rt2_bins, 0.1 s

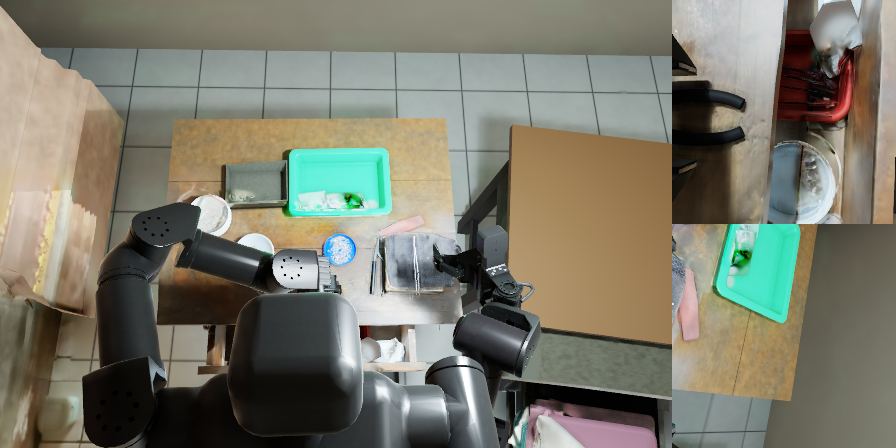R 354 -320 203, 77 24 -59, 27 -96 -3, 107. L 257 -18 19, 0 0 -100, -6 100 0, 60. Camera 57 -42 1259, 30 -1 -95, -1 -100 1

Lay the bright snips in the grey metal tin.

0 128 128 128 128 128 128 0 128 128 126 128 128 128 113
